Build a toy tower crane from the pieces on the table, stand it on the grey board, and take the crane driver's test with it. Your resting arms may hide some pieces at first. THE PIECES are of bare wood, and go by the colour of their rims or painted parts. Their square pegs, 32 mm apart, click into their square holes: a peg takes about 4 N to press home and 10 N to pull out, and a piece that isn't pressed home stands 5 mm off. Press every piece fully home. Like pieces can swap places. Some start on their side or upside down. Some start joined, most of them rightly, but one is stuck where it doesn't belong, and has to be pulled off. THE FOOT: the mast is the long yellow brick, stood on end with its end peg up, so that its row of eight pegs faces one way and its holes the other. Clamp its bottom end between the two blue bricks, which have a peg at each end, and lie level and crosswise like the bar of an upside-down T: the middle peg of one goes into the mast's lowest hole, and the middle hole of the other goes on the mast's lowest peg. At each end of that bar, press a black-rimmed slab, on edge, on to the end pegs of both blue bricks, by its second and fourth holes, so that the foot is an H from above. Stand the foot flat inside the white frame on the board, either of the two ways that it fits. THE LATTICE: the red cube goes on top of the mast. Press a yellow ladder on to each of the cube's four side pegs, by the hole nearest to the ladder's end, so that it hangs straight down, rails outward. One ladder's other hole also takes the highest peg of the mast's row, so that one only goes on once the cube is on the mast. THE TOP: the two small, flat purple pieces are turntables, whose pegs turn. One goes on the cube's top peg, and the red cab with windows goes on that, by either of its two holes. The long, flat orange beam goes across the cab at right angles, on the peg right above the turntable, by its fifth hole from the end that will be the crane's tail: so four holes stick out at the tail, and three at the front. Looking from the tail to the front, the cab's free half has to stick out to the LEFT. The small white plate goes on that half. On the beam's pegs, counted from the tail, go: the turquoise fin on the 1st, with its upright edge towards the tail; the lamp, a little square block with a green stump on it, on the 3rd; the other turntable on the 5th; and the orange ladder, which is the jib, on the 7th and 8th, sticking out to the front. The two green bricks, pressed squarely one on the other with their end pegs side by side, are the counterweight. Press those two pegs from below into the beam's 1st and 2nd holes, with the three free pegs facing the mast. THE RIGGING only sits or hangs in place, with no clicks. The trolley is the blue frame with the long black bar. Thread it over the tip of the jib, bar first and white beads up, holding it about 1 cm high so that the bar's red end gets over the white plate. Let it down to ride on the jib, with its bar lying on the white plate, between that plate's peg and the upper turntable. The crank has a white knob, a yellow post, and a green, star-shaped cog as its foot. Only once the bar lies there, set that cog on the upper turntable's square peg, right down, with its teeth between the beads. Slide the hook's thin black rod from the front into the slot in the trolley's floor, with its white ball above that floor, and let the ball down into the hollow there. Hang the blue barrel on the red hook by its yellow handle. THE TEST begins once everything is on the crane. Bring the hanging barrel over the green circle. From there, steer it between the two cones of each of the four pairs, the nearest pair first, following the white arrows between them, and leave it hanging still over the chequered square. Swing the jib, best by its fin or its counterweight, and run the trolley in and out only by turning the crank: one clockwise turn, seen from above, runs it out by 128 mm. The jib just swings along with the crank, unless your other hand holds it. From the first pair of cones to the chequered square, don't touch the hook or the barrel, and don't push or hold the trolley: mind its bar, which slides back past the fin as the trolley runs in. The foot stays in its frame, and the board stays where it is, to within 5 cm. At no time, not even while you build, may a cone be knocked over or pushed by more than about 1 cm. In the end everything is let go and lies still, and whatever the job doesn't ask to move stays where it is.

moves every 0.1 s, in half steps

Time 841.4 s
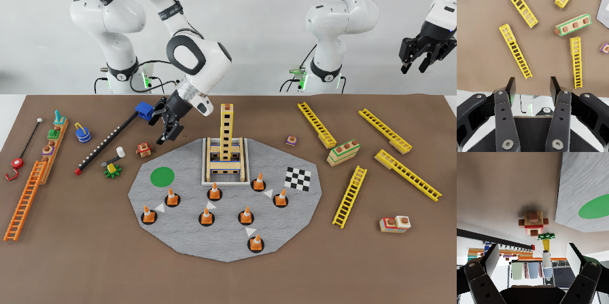C554 R443708414435569467542496409087e415583493 L631647430500600500401500489050e603585547

R498522490510498500500
R506510492506498500500
R508506494
R510504492
R510504492
R510504494
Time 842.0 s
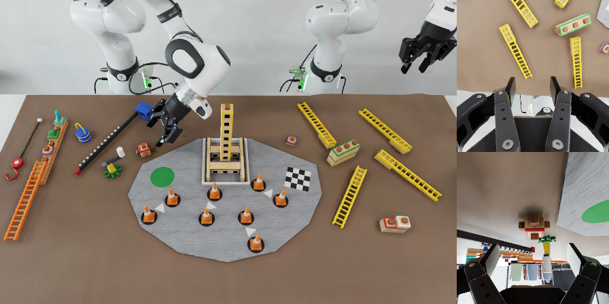C554 R442709413435569468542498409087e415584490 L631647430500600500401500489050e603585547

R508506494
R506506496
R504506498
R502504500
hold
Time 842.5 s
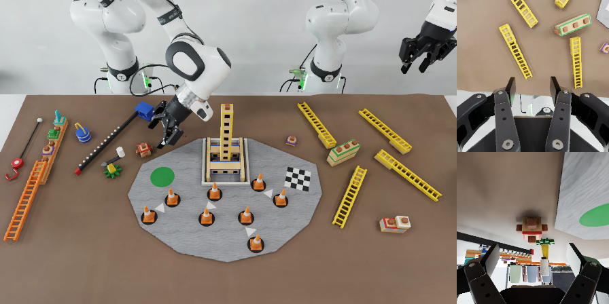C554 R443711412436570470542500409087e415584488 L631647430500600500401500489050e603585547

hold
R500496502
R500496502
R498496500
R498496500
R498496500
R498496500
R498496500
R498496500
R498496500
R498496500
R498496500
R498496500
R498496500
R492502498
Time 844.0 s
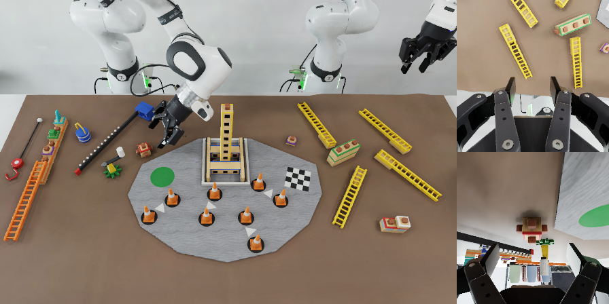C554 R444710412436570469543500410087e415585488 L631647430500600500401500489050e603585547

R488508496
R474526491
R462540487
R460552486
R464560489
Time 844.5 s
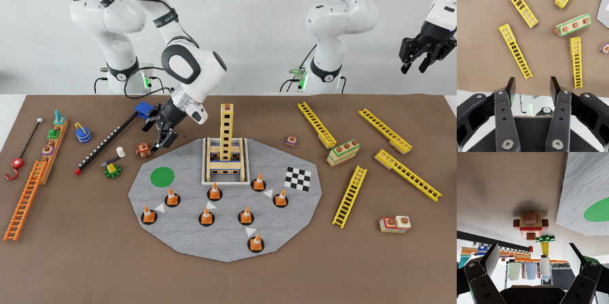C554 R438712410434568468543499410087e414585487 L631647430500600500401500489050e603585547

R474560493504502494500
R482558495504502492500
R492552498504502492500
R496544500504500494500
R502538502504500494479
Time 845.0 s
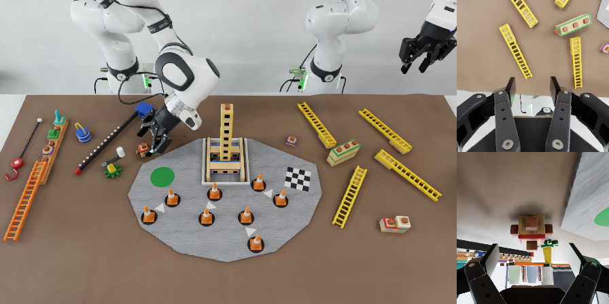C554 R434716408434568468543498409086e413585484 L631647430500600500401500489050e603585547

R504534504504500494479
R506532504504500494473
R504530504504500494488
R504530504504500494489
R504528504504502494500
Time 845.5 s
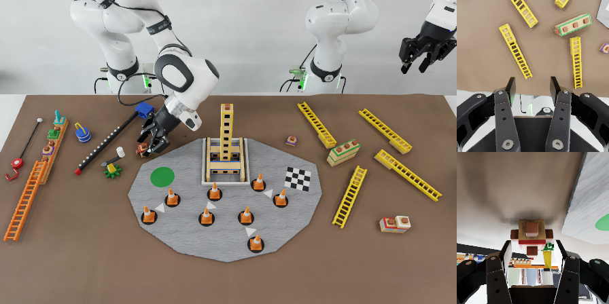C554 R434718408435569468543499410057e413586483 L631647430500600500401500489050e603585547

R502520502
R504512500
R504502500
R506496498
R506494498
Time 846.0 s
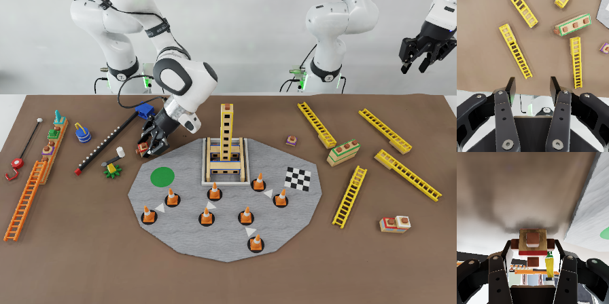C554 R434720409436570470542499409055e412587481 L631647430500600500401500489050e603585547

R504494498
R502494498
R500496498
hold
hold
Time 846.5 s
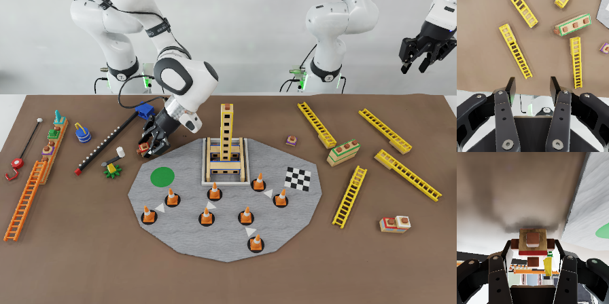C554 R435720408436571469542499409055e412587481 L631647430500600500401500489050e603585547

hold
hold
hold
hold
hold
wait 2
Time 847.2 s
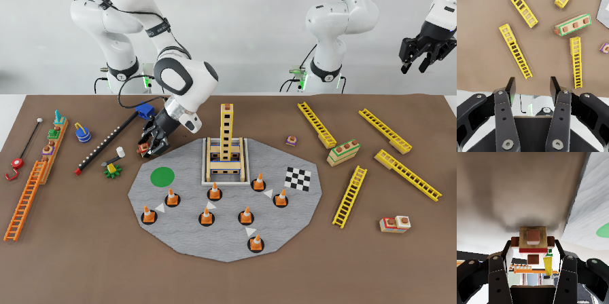C554 R434720408436570469542499409055e412587481 L631647430500600500401500489050e603585547

R500500502500500500460
R500500502500500500460
R500500502500500500460
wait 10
R500496502 L502510496500496500500
R500490502 L502520492500492500500
R500474502 L505552476502480502500
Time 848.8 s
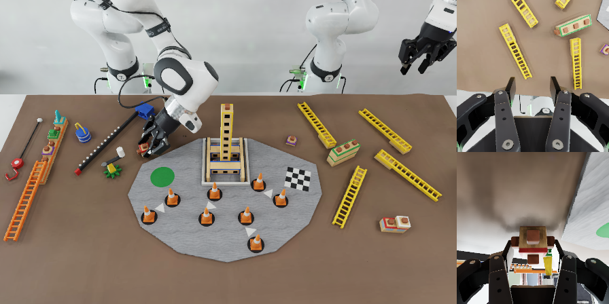C554 R435720408436570469542499409053e412586482 L631649430500600500401500487050e603585546

R500456502 L507582462504470502500
R512428504502492500490 L512626444506456504522
R520402501502484498490 L517658427510446506522
R550382504506468494490 L521682417512438508522
R574370509506454490490 L521692411514434511509
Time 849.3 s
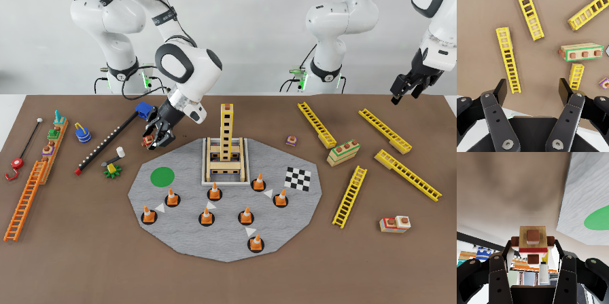C554 R441710411440575471547504412053e414584493 L633672421499600500409499458072e604582535

R601364520506436488490 L519688415516438509500
R617362531504426488490 L517682421516442509500
R629362537500418490490 L512656436512454506500
R633362537496414490490 L510632450510466506500
R635368535494414492490 L507590464506478506500
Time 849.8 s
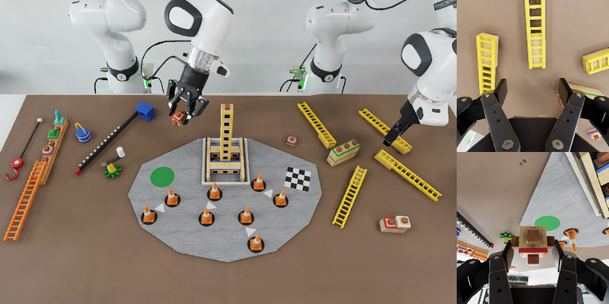C554 R468687417465582454583503444053e414582521 L635702411497600505425501434072e607580511

R635372535492414494490 L505558474504486506500
R637376535488414498490 L503528480502492506500
R641376533484414497490 L503514482502494506500
R645372534478416501490 L503508484502494506500
R647370532474418503490 L503508484502494506500
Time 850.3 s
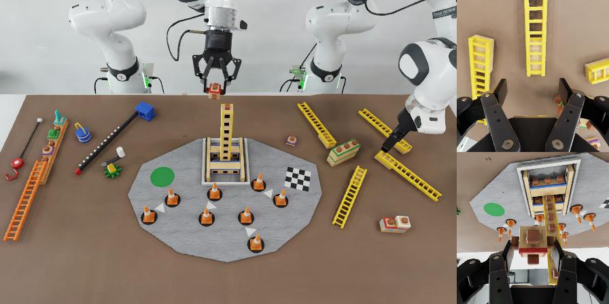C554 R497667424497578438600500495053e406583532 L635706410496600506427501432072e608581506

R647370530466420507490 L503510484502494504500
R649370528462422509490 L503510486502496504500
R653390526460430510490 L502510488
R663410524460436510490 L502510490
R673448521464446511490 L502508494
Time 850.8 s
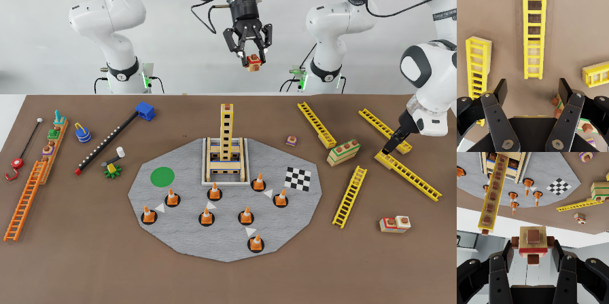C554 R524647432524562426592510538053e406583531 L635707408494600506429500430072e608581504

R680476513470454511490 L502504496
R660492502470458509490
R638496495468456507490 L500496504
R594486492460454510490 L498496506
R558476496451450512490 L498496506
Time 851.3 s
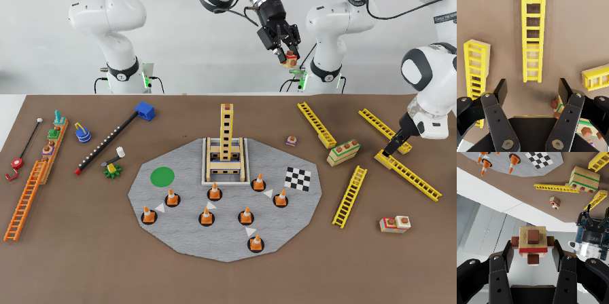C554 R548645433541546421577530557053e416582519 L635708407494600506429500430072e609582502

R528468503441450516490e514508543 L498496506
R508462510433452517490e511514574 L498496506
R489462516425460519490 L498496504
R477462519419466521490 L500496504
R471462523415474523490 L500496504
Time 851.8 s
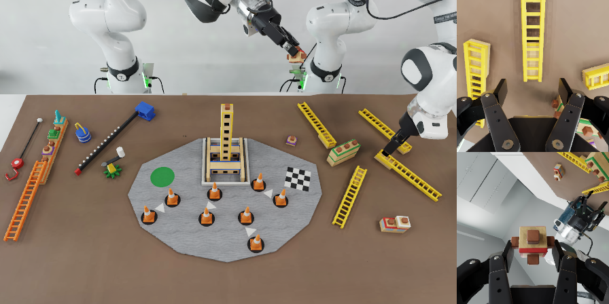C554 R552640434561517423555561557053e418583523 L635708408494600507428501430072e609582502

R469460521413480521490 L500496504
R471464519421486519490 L500496504
R473468517429490515490 L500496504
R477476513448494512490e511526576 L500496504
R480482509462498509490e511524566
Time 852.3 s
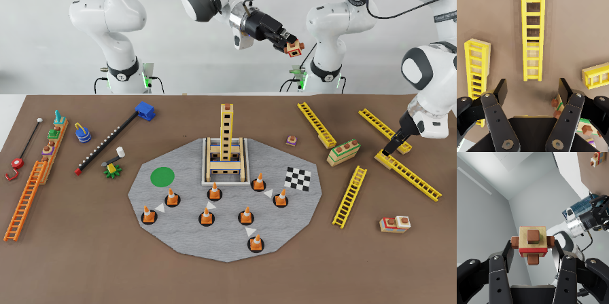C554 R550635436567491426545584530053e418585532 L635707408494600507428500430072e608581503

R482488505476498507490
R486490503484498505490
R486492501488498504490 L500502504
R488494500490498504490 L500502502
R488496500492498504490
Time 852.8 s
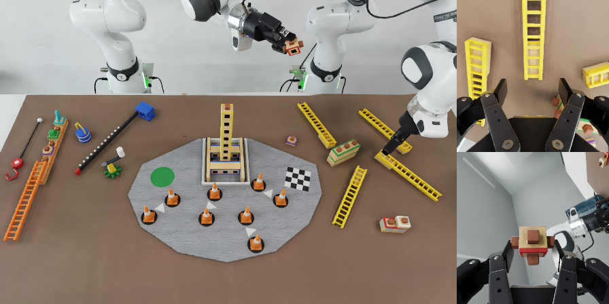C554 R549634436567487427543587525053e419586535 L635707408494600507428500430072e608581503

R490496502494500502490
R492496504
R496498506
R498500504
hold
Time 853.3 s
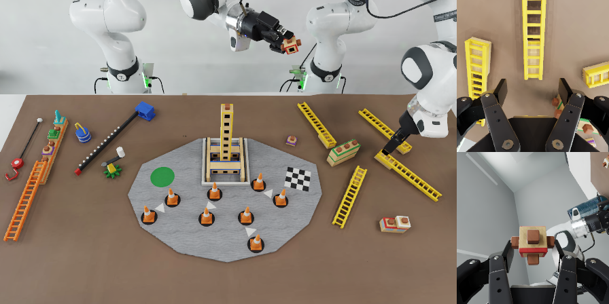C554 R548633437567485427543588522053e419588539 L635707408494600507428500430072e608581503

R502502498
R502504496
R504502496
R504502498
R504500498
R504500498
R504500498
R504500498
R504500498
R504500498
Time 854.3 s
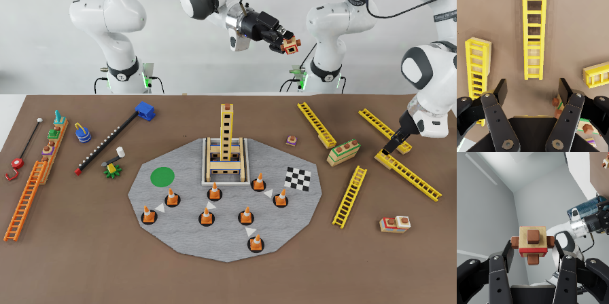C554 R548633437567486427543588522053e419588539 L635707408494600507428500430072e608581503

R502502498
R502504498
R502504496
R502504496
R502502498
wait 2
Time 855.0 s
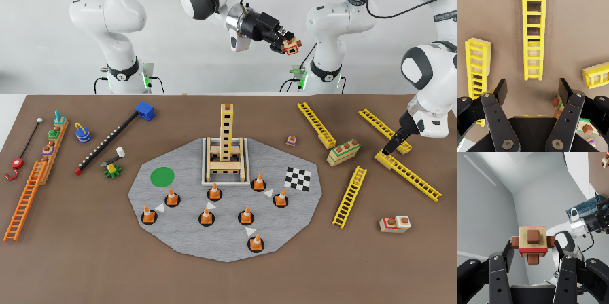C554 R548633437567486427543587524053e419588538 L635707408494600506428500430072e608581503

hold
hold
hold
L498508500
L498514500
L496530502
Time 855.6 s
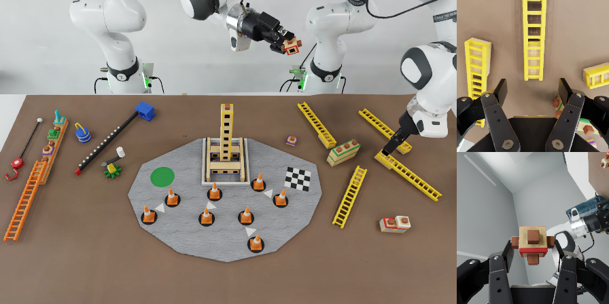C554 R548633437567486427543587523053e419587538 L635708408494600506428500430072e608581503

L496546502
L494552500
L494556498
L496554494
L496552492
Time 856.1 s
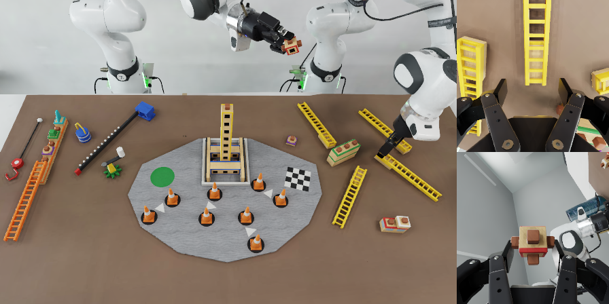C554 R548633437567486427543588523053e419587538 L635715410495600505428500430072e609582501

L496546490
L496542490
L496534490
L496526490
L496520490502500502472
